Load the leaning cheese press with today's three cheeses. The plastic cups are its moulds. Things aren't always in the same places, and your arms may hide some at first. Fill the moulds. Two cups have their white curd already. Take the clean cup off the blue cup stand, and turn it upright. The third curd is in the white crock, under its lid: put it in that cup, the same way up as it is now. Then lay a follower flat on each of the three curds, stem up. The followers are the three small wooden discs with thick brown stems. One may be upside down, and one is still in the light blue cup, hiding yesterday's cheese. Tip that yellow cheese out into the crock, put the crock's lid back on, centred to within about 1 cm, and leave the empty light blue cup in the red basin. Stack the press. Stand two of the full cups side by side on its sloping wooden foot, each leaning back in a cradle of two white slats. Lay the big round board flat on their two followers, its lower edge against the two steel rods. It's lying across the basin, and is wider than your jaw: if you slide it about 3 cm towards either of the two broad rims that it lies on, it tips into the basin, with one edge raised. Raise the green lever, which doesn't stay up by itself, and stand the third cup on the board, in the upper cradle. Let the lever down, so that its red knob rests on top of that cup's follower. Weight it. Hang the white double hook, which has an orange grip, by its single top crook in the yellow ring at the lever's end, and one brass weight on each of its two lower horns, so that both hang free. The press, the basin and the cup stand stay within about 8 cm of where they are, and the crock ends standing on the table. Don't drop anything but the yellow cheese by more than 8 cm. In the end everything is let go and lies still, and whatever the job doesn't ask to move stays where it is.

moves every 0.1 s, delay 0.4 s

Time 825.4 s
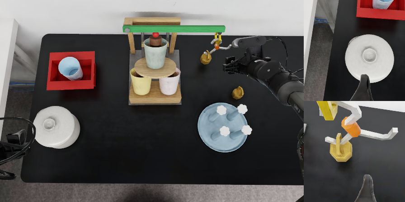C574 R576679341491580560598498518056 L418636271495583555600501507058

R513523477495474501500
R509529474495474503500
R506531472496474504500
R501533470496475506500
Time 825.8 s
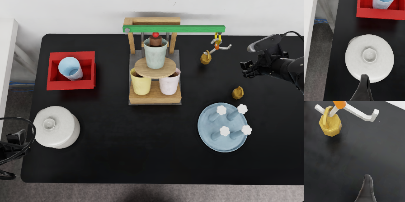C574 R586677338481583553590492544056 L418636271495583555600501507058

R497531471497478507500
R494526475497482508500
R492521479498486508500
R490518481497489508500
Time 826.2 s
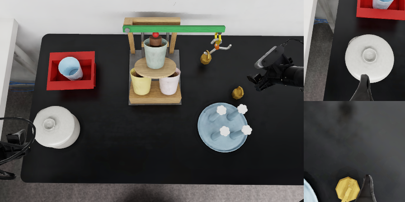C574 R592686332470585544574491567056 L418636271495583555600501507058

R489515483498491508500
R489512485497493508500
R489510486497495508500
R489509486497496507500
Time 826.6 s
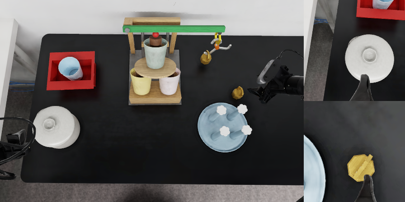C574 R592694326461585536559494580056 L418636271495583555600501507058

R490509487497496507500
R490509486497496508500
R489510485497496508500
R489507487497497508500
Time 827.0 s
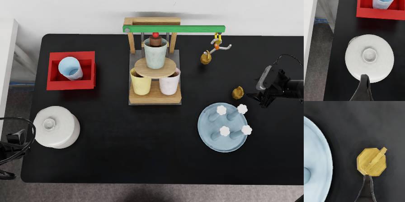C574 R592697323457584533553494585056 L418636271495583555600501507058

R489504489497499507500
R489502490496500507500
R489502491496500507500
R489502491496500507500
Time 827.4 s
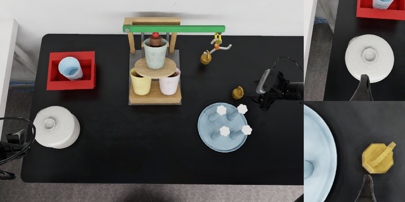C574 R592700322455584531549494587056 L418636271495583555600501507058

R489502491497500507500
R490502491497500507500
R490502491497500507500
R490502491496500507500
R489502491496500507500
R489502491496500507500
R490502491497500507500
R490502492497500507500
R490501492497500507500
R490501492496500507500
R490501492496500507500
R490501492497500507500
R490501492497500506500
R491502492497500506500
R491501492497501506500
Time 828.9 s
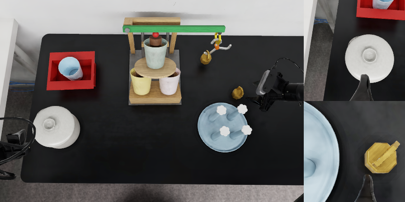C574 R591700321454584530548495587056 L418636271495583555600501507058

R491501492497501506500
R491501492497501506500
R491501492497501506500
R491501492497501506500
R492501494497500506500
R494500496498500504500
R497501497
R498501499
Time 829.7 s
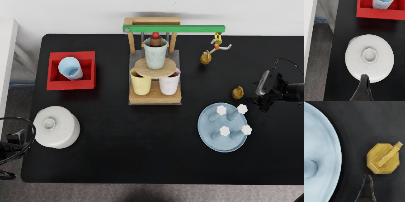C574 R591700321454583530549496587056 L418636271495583555600501507058

R498501499
R498501499
R499501499
R498501499
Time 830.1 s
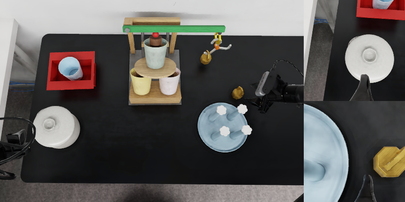C574 R589700320451582529548499587056 L418636271495583555600501507058

R498501499
R499501499
R499501499
R494509501
R490516504
R491515504
R491515506
R492514508
R494513508
R495512508
R497509509
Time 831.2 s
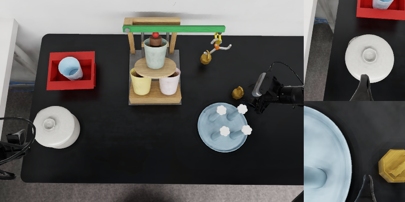C574 R587704319449581528550502587056 L418636271495583555600501507058

R498508509
R498506509
R498507508
R498507508
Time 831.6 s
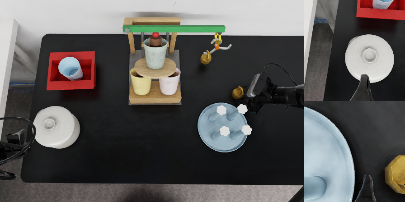C574 R585708320449581527550503587056 L418636271495583555600501507058

R498507508
R499505507
R500503507
R501501506
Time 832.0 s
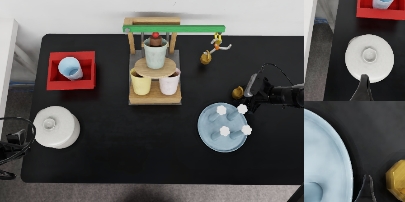C574 R583710321449581527550503587056 L418636271495583555600501507058

R502500506
R502500506
R502500506
R501500505
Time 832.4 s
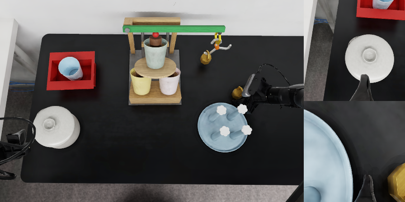C574 R583712322449581527550502587056 L418636271495583555600501507058

R501501505
R501501504
R501501504
R501500504
R501500503
R501500503
R501500503
R501500503
R501500503
R501500503
R501500503
R500501502
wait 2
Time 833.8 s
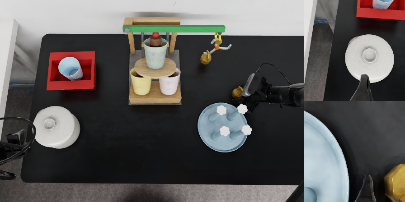C574 R583712322449582528550501587056 L418636271495583555600501507058

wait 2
R500500500500500500467
R500500500500500500467
R500500500500500500481
R500500500500500500488
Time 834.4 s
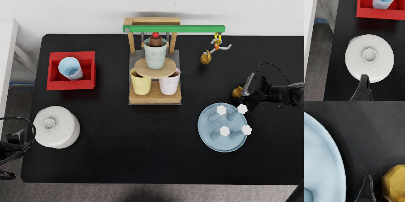C574 R583712323450582528549500587056 L418636271495583555600501507058

R500500500500500500488
R500500500500500500488
hold
hold
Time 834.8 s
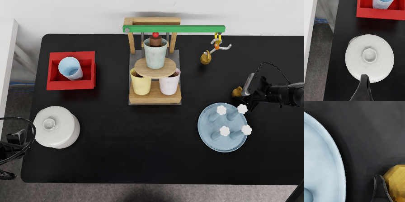C574 R583712323450582528549500587037 L418636271495583555600501507058

R501483501501500499490
R502466502501500498490
R506454508503498492490
R509448514504497488490
R511454518506495483490
R515461523508495479490
R517467526510495477490
R517470528510495476490
R516471530512495476490
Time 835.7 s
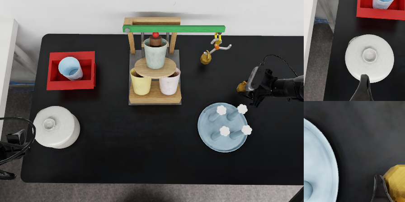C574 R585701325457586529546493588037 L418636271495583555600501507058

R515471531513496476490
R513470534515495476490
R512469536516495477490
R508468537517493478490
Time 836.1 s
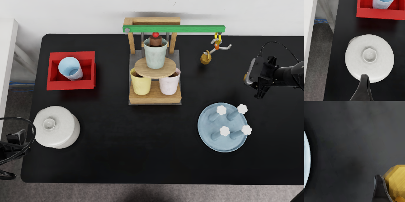C574 R588693332476591532535477591037 L418636271495583555600501507058

R505467538518493479490
R500466539520491480490
R496465540521490481490
R491466539521488483490
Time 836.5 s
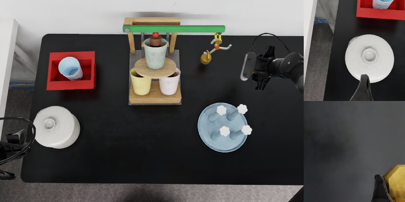C574 R590689340495591541520461590037 L418636271495583555600501507058

R487468538521486484490
R482471536521484486490
R479474533520483488490
R483477524516488493490
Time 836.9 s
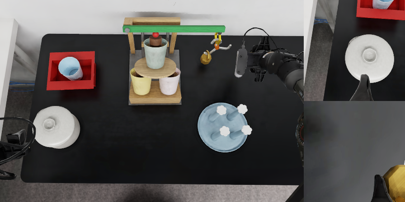C574 R589684349508584554500446584037 L418636271495583555600501507058

R483480520514488495490
R483482516513488496490
R483483515512487497490
R486484512510490498490
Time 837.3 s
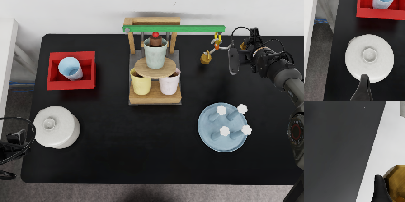C574 R583680358509572568477435572037 L418636271495583555600501507058

R486483511509490499490
R487483510509490500490
R487483509509489501490
R486484508509489500490
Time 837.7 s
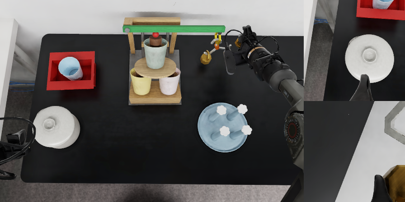C574 R579679361504566575465431563037 L418636271495583555600501507058

R487485507508490501490
R491485507510486500490
R492484507512482499490
R495484506510485499490
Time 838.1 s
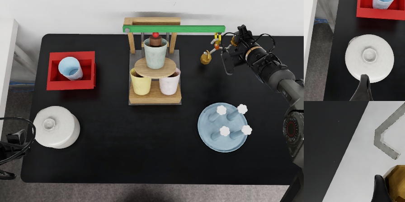C574 R574678362497562578457429555037 L418636271495583555600501507058

R497484504507492501490
R498484504505497502490
R498483504505498503490
R498484504504499503490
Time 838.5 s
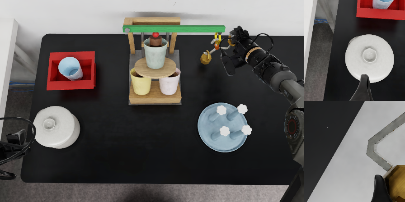C574 R571678363487557581448426543037 L418636271495583555600501507058

R498484504504499503490
R499484504504499502490
R499484504504499502490
R499484504504499502490
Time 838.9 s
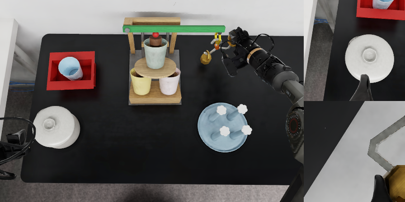C574 R571678363484556581446426540037 L418636271495583555600501507058

R500484504504499502490
R500484504504499502490
R500484505505500502490
R500484505505500502490
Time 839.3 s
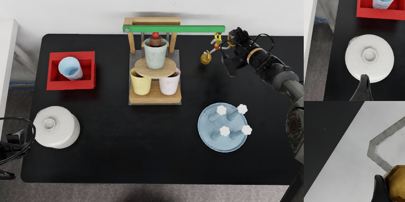C574 R571678363483556581446426540037 L418636271495583555600501507058

R500483505505500502490
R499484504504499503490
R499484504504499503490
R499484504504499503490
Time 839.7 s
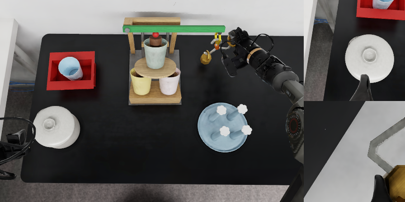C574 R571678363483556581445426540037 L418636271495583555600501507058

R499484504504499502490
R499484504504500502490
R499483504505500502490
R499483504505499502490
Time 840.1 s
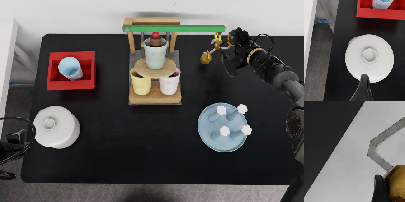C574 R571678363483556581445426540037 L418636271495583555600501507058

R499484504504499502490
R499484504504499503490
R499484504504499503490
R499484504504500503490
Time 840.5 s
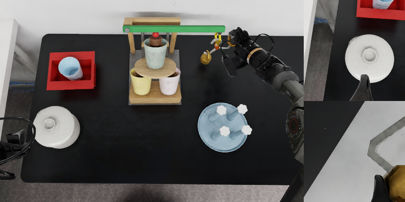C574 R571678363483556581445426540037 L418636271495583555600501507058

R499484504504499502490
R499484504504499502490
R499483504504499502490
R500484504504500502490
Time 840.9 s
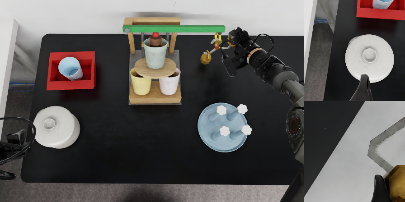C574 R571678363483556581445426540037 L418636271495583555600501507058

R500483505505500502490
R500483505505500502490
R500484504504500502490
R499484504504499503490
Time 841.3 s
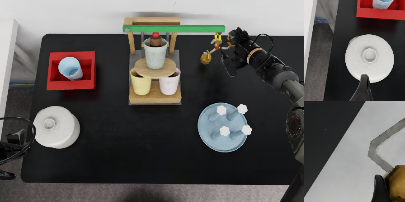C574 R571678363483556581445426540037 L418636271495583555600501507058

R499484504504499503490
R499484504504499502490
R499484504504499502490
R499484504504499502490
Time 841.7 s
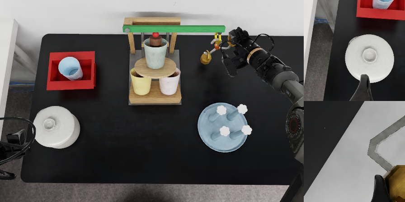C574 R571678363483556581445426540037 L418636271495583555600501507058

R499484504504500502490
R500483505505500502490
R500483505505500502490
R499484504504499502490
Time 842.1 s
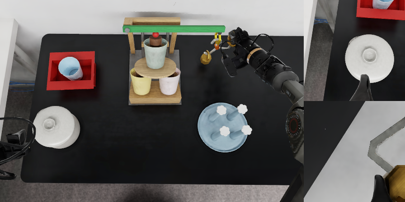C574 R571678363483556581445426540037 L418636271495583555600501507058

R499484504504499503490
R499484504504499503490
R499484504504499502490
R499483504504500502490
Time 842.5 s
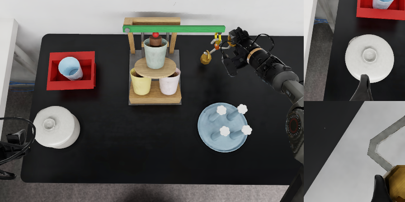C574 R571678363483556581445426540037 L418636271495583555600501507058

R499483505505500502490
R500484505505500502490
R499484504504499502490
R499484504504499503490
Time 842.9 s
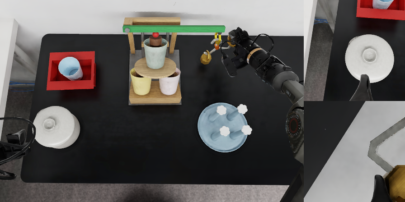C574 R571678363483556581445426540037 L418636271495583555600501507058

R499484504504499503490
R499484504504499502490
R499484504504499502490
R499484504504499502490
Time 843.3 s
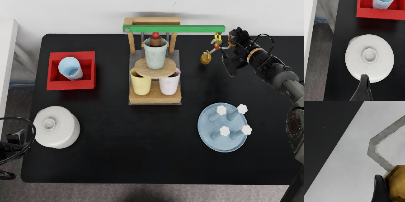C574 R571678363483556581445426540037 L418636271495583555600501507058

R499483505504500502490
R500483505505500503490
R500483505505500503490
R499483505505500502490
